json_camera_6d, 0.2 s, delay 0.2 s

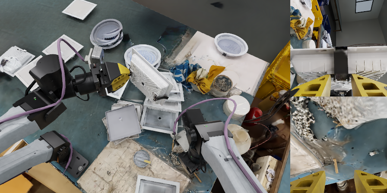R 172 232 600, 11 59 80, 84 -48 24, 34. L -57 -63 494, 95 -25 20, 9 -39 -92, 24. Camera 689, 0 -45 -89
{"right": {"position": [0.172, 0.232, 0.600], "rotation": [-0.526, -0.646, 0.553, 0.843, -0.484, 0.236], "gripper": 0.034}, "left": {"position": [-0.057, -0.063, 0.494], "rotation": [-0.309, -0.887, 0.344, 0.095, -0.389, -0.916], "gripper": 0.024}}

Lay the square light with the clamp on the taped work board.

{"right": {"position": [0.132, 0.180, 0.579], "rotation": [-0.417, -0.818, 0.395, 0.890, -0.281, 0.358], "gripper": 0.035}, "left": {"position": [-0.084, -0.049, 0.412], "rotation": [-0.313, -0.935, 0.170, -0.260, -0.088, -0.962], "gripper": 0.000}}
